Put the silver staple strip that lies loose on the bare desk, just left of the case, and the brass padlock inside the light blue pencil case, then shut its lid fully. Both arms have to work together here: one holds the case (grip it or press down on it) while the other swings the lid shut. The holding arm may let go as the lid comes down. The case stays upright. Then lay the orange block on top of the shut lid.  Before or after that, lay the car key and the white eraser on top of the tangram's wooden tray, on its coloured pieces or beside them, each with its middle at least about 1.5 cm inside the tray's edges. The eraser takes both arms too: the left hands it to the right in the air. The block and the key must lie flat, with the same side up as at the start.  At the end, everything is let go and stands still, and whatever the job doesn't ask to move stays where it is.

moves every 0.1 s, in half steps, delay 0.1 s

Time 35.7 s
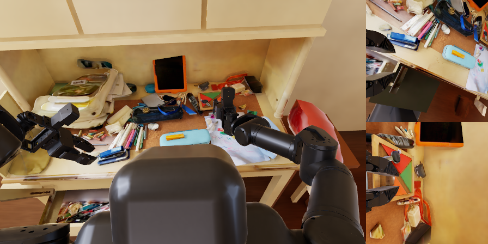C548 R542685453493536593600500508020e588632328 L421659358545587521542500409040e367599266

R502506501
hold
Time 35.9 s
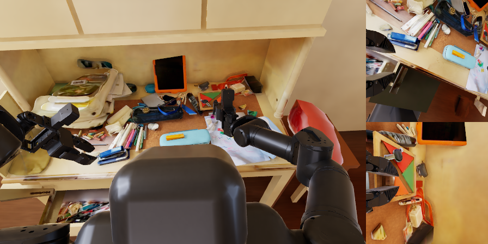C548 R542687453493536593600500508020e587633328 L421659358545587521542500409040e367599266

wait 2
R502496501500502500514
R500496500500500500514
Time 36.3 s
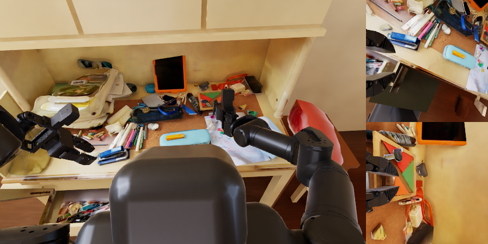C548 R542687453493536593600500507020e587633328 L421659358545587521542500409040e367599266

R499496502500500500512
R502498501500500500506
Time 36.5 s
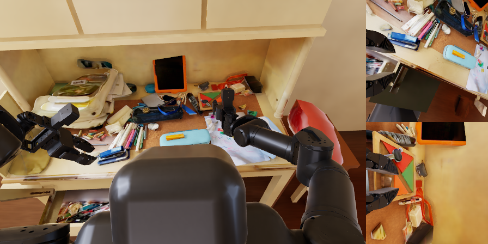C548 R542687453493536593600500507029e587632329 L421659358545587521542500409040e367599266

R501482496497500500500
R500468487494498501500
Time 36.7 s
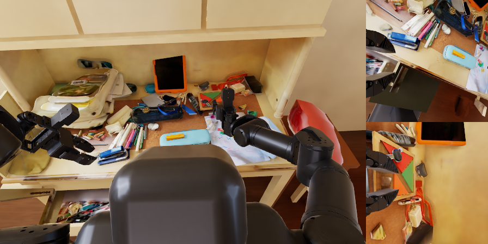C548 R542687453493537593600500507032e587632328 L421659358545587521542500409040e367599266

R508442461490492500500
R518430435484490498500
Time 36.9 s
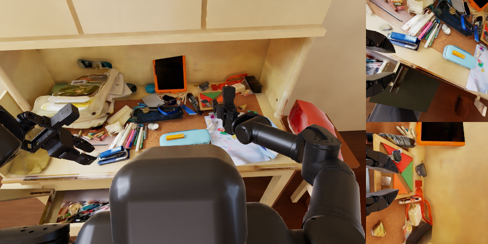C548 R543684450492540591600500509033e592629327 L421659358545587521542500409040e367599266

R531426410484488498500
R532434393484486498500
